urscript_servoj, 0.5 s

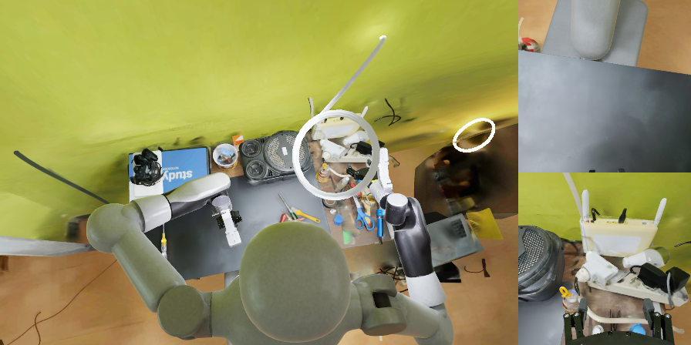R joints -18 44 15 -119 51 46 -4, 458 -332 212, 81 14 -57, 16 -99 -2, 69. L joints -86 39 120 -96 3 -17 -61, 297 153 71, -25 -8 -96, -30 96 0, 28. Camera 33 40 1360, 34 0 -94, -6 -100 -2
servoj([-0.3166, 0.7735, 0.2563, -2.0780, 0.8842, 0.8040, -0.0775]) # right
rq_move(0) # right
servoj([-1.5007, 0.6888, 2.0875, -1.6824, 0.0538, -0.3053, -1.0592]) # left
rq_move(151) # left

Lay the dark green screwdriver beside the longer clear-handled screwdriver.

servoj([-1.4739, 0.5200, 2.0348, -1.6100, -0.0071, -0.1500, -1.0838]) # left
rq_move(149) # left
